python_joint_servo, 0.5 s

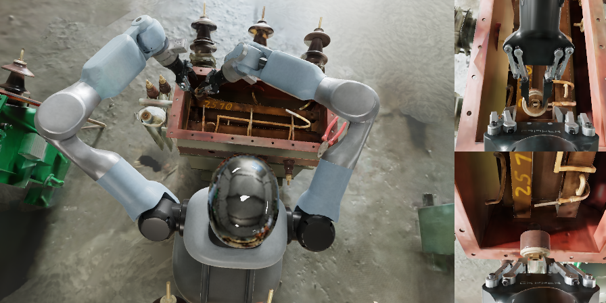R joints -122 -76 89 81 -89 24 37, 509 170 736, 1 64 -77, -100 2 0, 24. L joints 105 47 -75 -83 -58 19 70, 509 184 763, 0 -38 -92, -100 1 0, 60. Camera -42 33 1701, 30 1 -95, 7 -100 2
right.servo_j([-2.124, -1.321, 1.562, 1.407, -1.549, 0.421, 0.647])
right.gripper.move(0.024)
left.servo_j([1.834, 0.816, -1.303, -1.456, -1.020, 0.337, 1.228])
left.gripper.move(0.060)

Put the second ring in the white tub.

right.gripper.move(0.000)
left.servo_j([1.856, 0.820, -1.296, -1.476, -1.023, 0.339, 1.185])
left.gripper.move(0.061)
